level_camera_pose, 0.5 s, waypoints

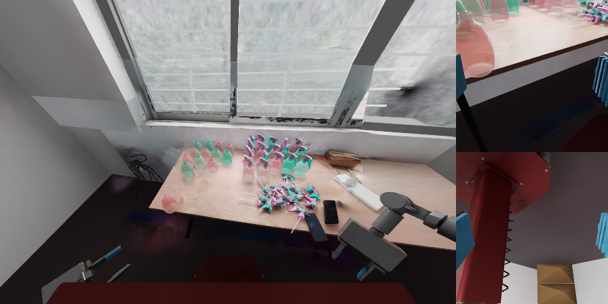R 464 664 86, -43 80 -42, 69 0 -72, 74. L -394 602 95, 61 24 75, 78 1 -63, 74. Base. Head 0 41. Camera 768, 0 66 75, 100 0 0
R616666272457580458569500428074 L402650274561524575578501437074 B500500500 E500500

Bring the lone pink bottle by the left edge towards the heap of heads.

R616666272457580458570500428074 L401651274561524576578501437074 B525498506
